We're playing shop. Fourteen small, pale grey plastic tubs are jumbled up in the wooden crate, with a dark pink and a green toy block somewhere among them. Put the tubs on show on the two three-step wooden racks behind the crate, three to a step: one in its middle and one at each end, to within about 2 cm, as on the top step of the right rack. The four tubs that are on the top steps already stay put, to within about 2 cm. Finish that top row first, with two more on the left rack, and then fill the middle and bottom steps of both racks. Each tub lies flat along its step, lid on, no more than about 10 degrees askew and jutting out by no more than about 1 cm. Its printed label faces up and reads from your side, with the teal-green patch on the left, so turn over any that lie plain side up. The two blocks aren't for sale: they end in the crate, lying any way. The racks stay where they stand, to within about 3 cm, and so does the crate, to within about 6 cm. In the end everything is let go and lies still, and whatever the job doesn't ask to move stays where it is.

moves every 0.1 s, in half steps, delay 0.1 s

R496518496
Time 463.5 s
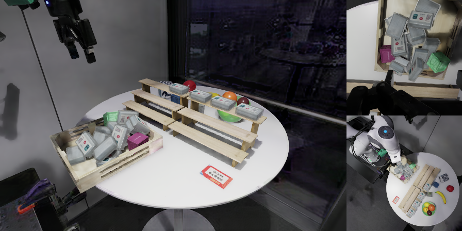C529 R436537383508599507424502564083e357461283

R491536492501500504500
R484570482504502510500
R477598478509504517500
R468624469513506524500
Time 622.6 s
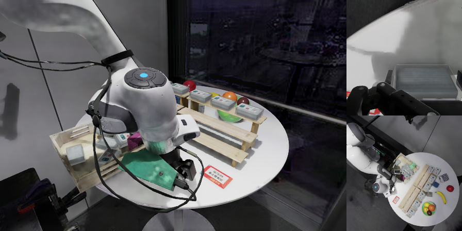C529 R496614349511597521412499548083e415467317

R513488501454506525500
R521488504448504528500
R528490508443504528500
R536498509438504529500
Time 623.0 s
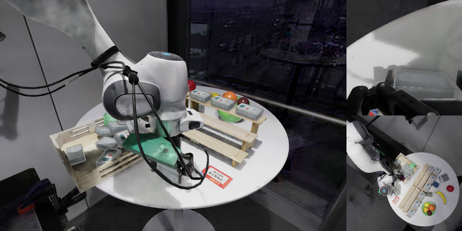C529 R492611348495600498413497549083e413467322

R543510511435502529500
R545520510433500530500
R548526510434500528500
R548528513437500525500
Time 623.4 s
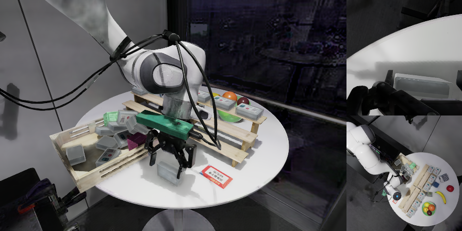C529 R491607346477592470414495550083e417473331

R547526515444498521500
R546524516451498516500
R541522518462496511500
R539520518469496506500
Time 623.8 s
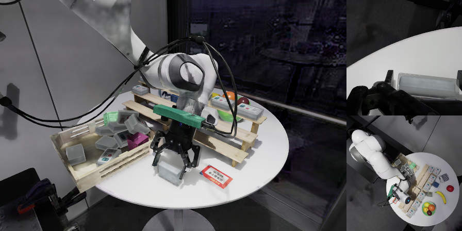C529 R492608346464578448414495551083e425485341

R536518518477496500500
R530516518486496497500
R527514518490496496500
R523514519491496495500
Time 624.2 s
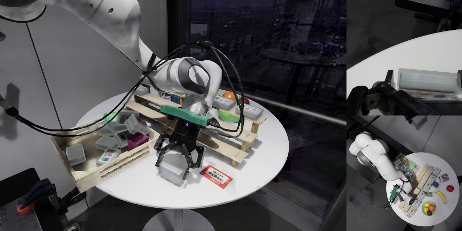C529 R494608346461572442414496552083e429492345

R522514518491496495500
R519516518493496496500
R514516514494498497500
R510512507
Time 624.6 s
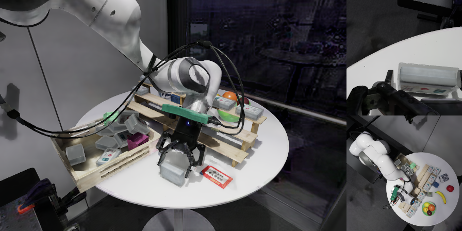C529 R496609348464571439414499550083e429495348

R507506501
hold
R499494499
R497494500
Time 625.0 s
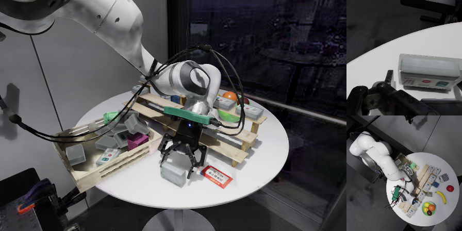C529 R497611348464570438413501550083e429497349

R493496502
R493496502
R493496502
R493496502
R493496502
R492498503
R492498503
R490500504
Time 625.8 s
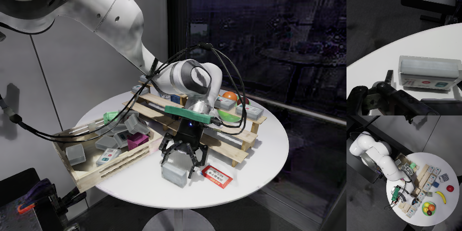C529 R498610348464570438414501551083e429497349

R490502502
R492504500
R494504500
hold
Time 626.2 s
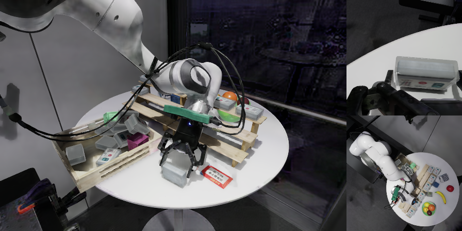C529 R496610348463570439414499551083e429496349

hold
hold
hold
hold
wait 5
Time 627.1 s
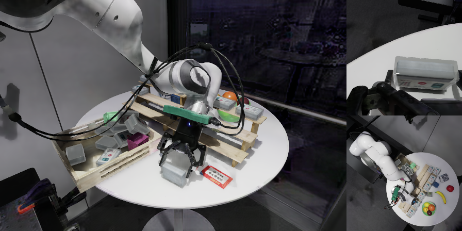C529 R496610348463570439414499551083e429496348

hold
hold
R501500499500498500460
R501500499500498500460
R500500497500500500460
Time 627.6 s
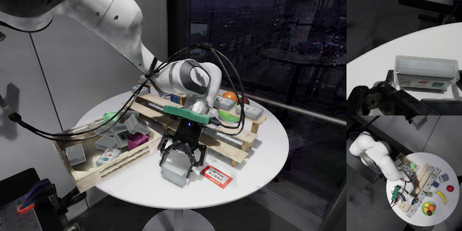C529 R497610348464571439414499551076e429496348

R500500497500500500460
R500500497500500500460
R500500497500500500460
hold
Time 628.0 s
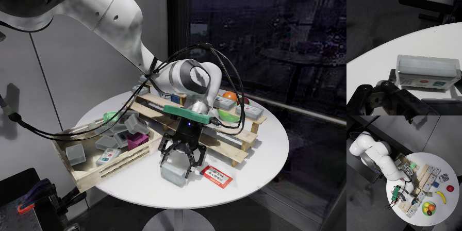C529 R497610348464571439414499551076e429495348

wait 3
R499480499
R500460500
R499428516506500494490
R498400531511502491490
R484374560520502485490
R470360585528504483490
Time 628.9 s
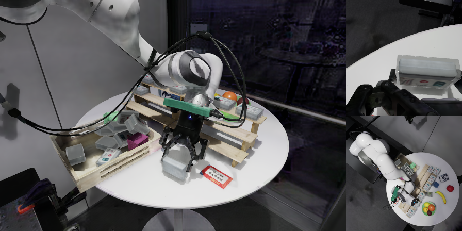C529 R498601351466575444414500551076e425489345

R447368610529508484490
R433382627528512485490
R429414646520514491490
R432442660513516496490
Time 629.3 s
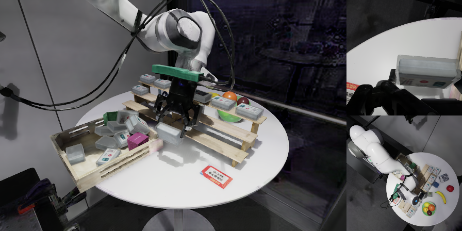C529 R493584366470585457415497552076e418479341

R441468671508516494490
R455482679507514490490
R464490673514512477490
R469496665522512468490
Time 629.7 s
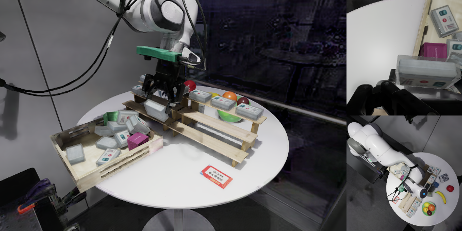C529 R482577390472590467418495557076e412476342

R474504648530512460490e456472491
R470500626537512455490
R464494601543510455490
R462488577544508454490
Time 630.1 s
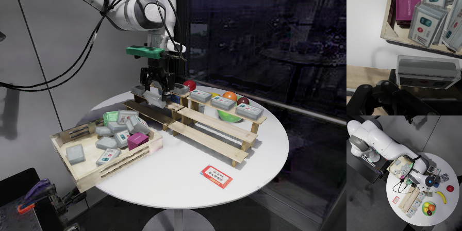C529 R480579416492599488420501560076e405473342

R463488562543506453490
R463490556542506454490
R463494553542504457490
R466496556540504458490
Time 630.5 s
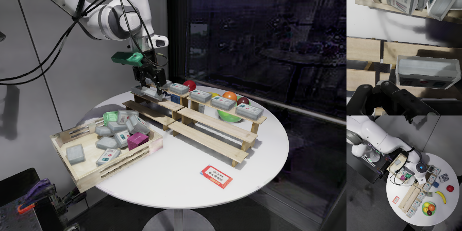C529 R476578427516598512423505563076e398467335

R471498556537504461490
R476498557536504465490
R483500555532502470490
R488502555531502471490
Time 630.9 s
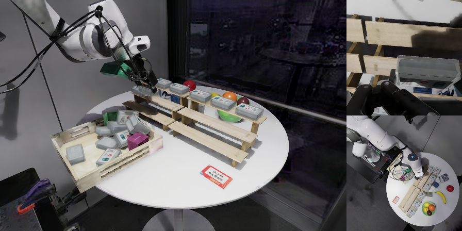C529 R472579435534588531424507565076e394465334

R497506552526502475490
R502514555524502478490
R511524558519502480490
R518528562518502478490
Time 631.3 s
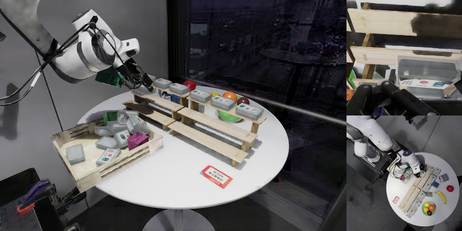C529 R469579439543579543425504567076e390467339

R525534563511500480490
R529538565507498481490
R535536564504498484490
R544530564501500487490
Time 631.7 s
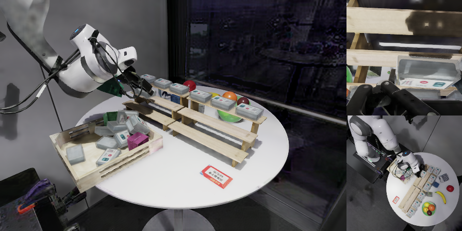C529 R469584443546575548426503567076e385472348

R544524561501502490490
R542520557503502491490
R536518554501500493490
R532518550503500494490
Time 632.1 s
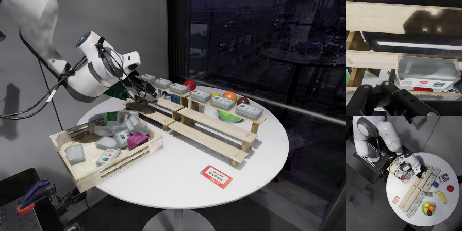C529 R473589446548574548426505567076e386477355

R525514546503500494490
R521508542
R518506539
R515504536
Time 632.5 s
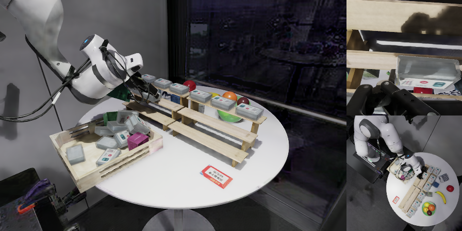C529 R474590448548573548425505566076e387479357

R515502536
R515502536
R515502534
R512502528
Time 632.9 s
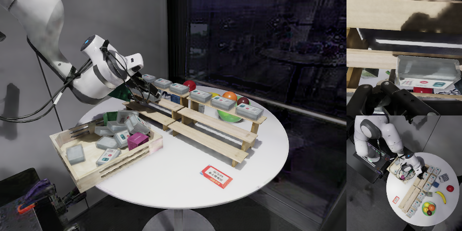C529 R475590450549573548426506567076e387481358

R509500517
R506498508
R503494500
R500494494
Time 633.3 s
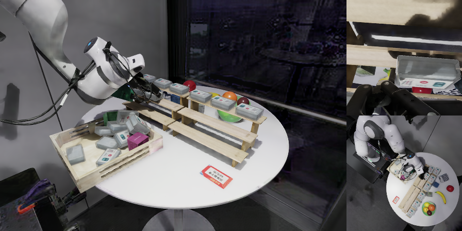C529 R476591453550572549426507567076e387483361

R498494493
R496496493
R494496494
R494496494
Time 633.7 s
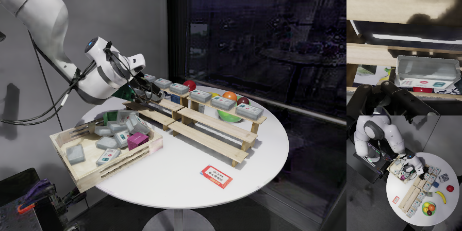C529 R477591453550572549426507567076e387483361

R494496494
R494496494
R494496494
R494496494499500501514
R494496494499500501508
R494498492499500501508
R496500493497500500505
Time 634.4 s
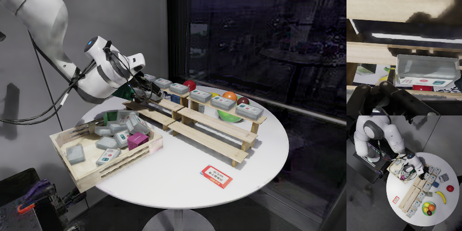C529 R477590453550572549426506567083e387483360

R497502494
R499502496
hold
hold
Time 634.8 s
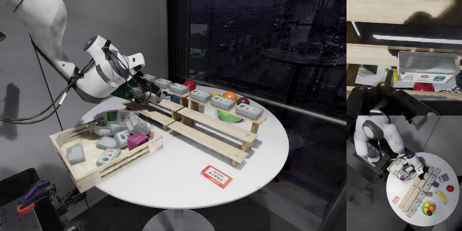C529 R476590452550572548426506567083e387482359

hold
hold
hold
R497484492
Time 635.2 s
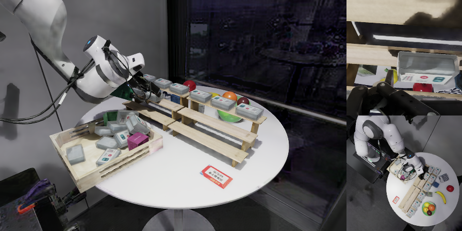C529 R476590452550572548426507567083e387482359

R495468482
R490454476497500503500
R484444471492500506500
R478448465486498512500
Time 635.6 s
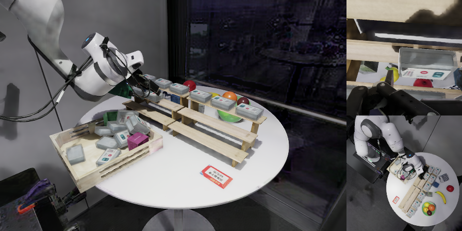C529 R475587450550573546426508567083e388478355

R474454461482496516500
R475466451476494522500
R482470452479492519500
R482478438472492526500
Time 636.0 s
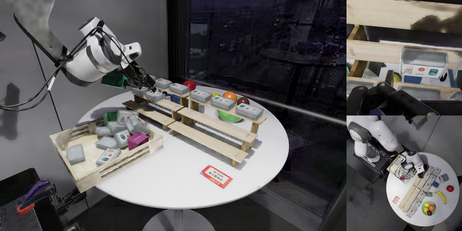C529 R471582446544581538425510565083e392470343

R475492423462490536500
R464506407451486545500
R460504395451480545500
R463500389455478540500
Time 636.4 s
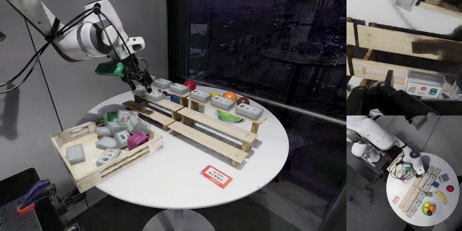C529 R465581432525595521418510556083e395464331

R464502376465474530500
R462504366472470523500
R455508357473470519500
R448508347473470516500
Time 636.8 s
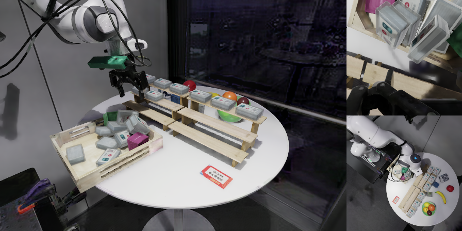C529 R457581410507600499407507537083e392461323

R448504352469476518500
R454500361468480519500
R471502386471486516500
R487506407475492512500
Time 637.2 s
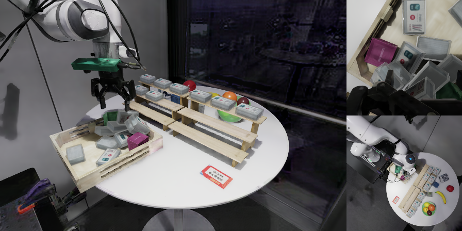C529 R447581390497599484403501524083e388458315

R504520438485496505500
R515530462492500500500
R522526480
R527518492499504496500
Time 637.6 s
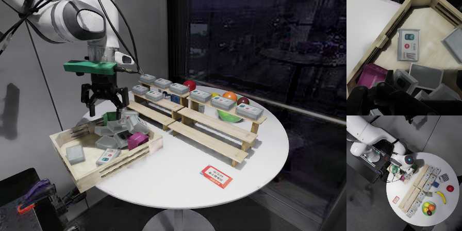C529 R443583380492596475402497519083e386457313

R531510499501504493500
R534508505501504493500
R534508505501504493500
R534508505503504494500
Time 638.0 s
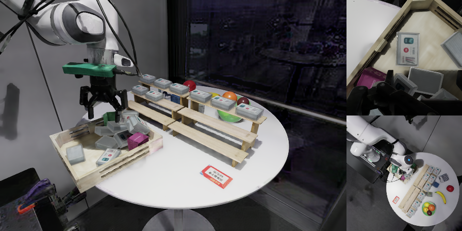C529 R442584379492596473402497519083e386457313

R530508507503506494500
R523508508501504496500
R514508508
R506508508
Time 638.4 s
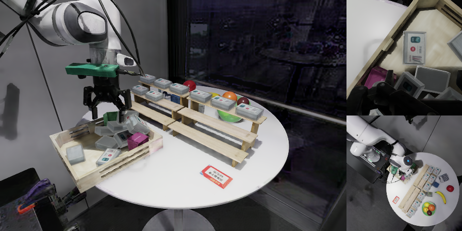C529 R446584379494597475402499520083e387458313

R503508508
R502504507
R502500507
R500498506
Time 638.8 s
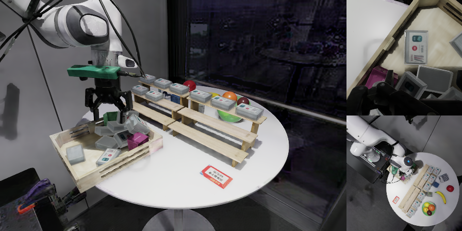C529 R446585379494597475402500521083e387458314

R499496504
R496496501
R494498500
R493498499
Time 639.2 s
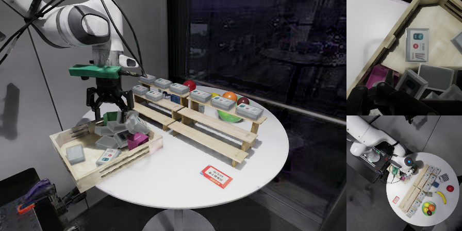C529 R447585380494597475402500521083e388458315

R494498497
R494498497
R496498496
R497498494
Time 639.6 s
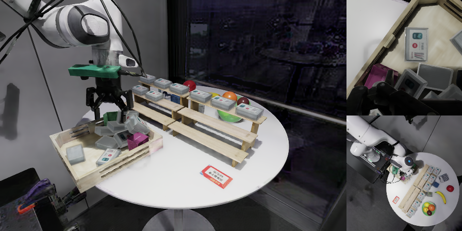C529 R447585380495597475402500521083e388458315

R499498496
R499498496
hold
hold
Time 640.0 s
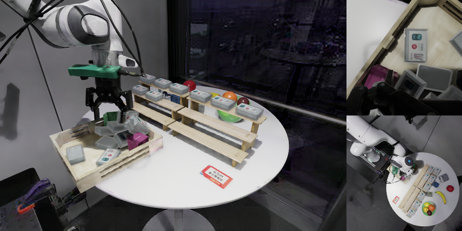C529 R446585380494596474402500521083e388458315

hold
R498516493503500500486
R497534489504500499486
R497566480510500496487
R497594475515502493500
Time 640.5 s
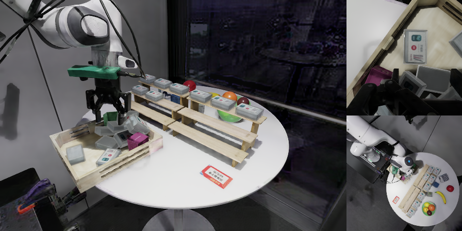C529 R446586379494597474402500521069e388458315

R498606470518502493500
R498608468518502493500
R502590474514502494500
R505572480510500496500
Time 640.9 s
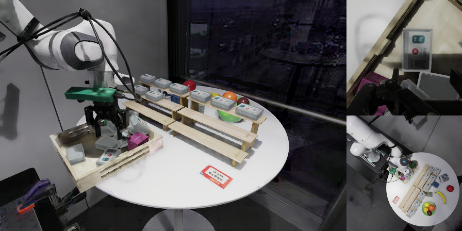C529 R444601376498598482402501521069e390459317

R507554487506500497500
R511546491
R513542493
R511542491
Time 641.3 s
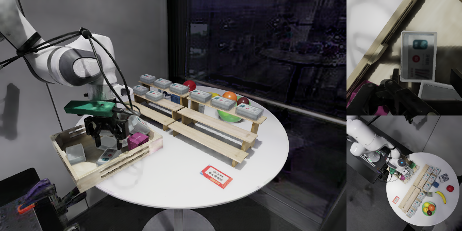C529 R444607375498599483402501520069e392459319

R511540491
R510538490
R510530490
R510522493
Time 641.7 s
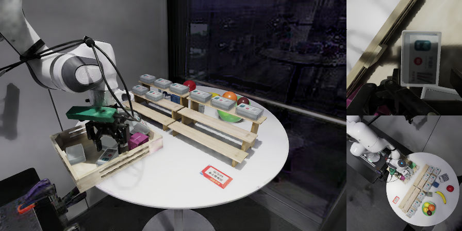C529 R444611374498599483402501520069e394461322

R510514493
R511510494
R511510494
R511510494
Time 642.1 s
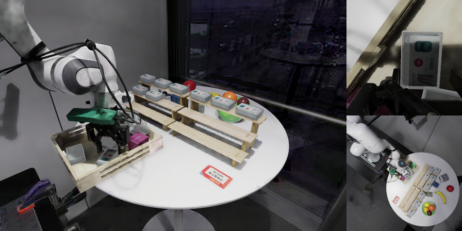C529 R444612374498599483402501520069e395461323

R508510491
R504508493
R501504496
hold
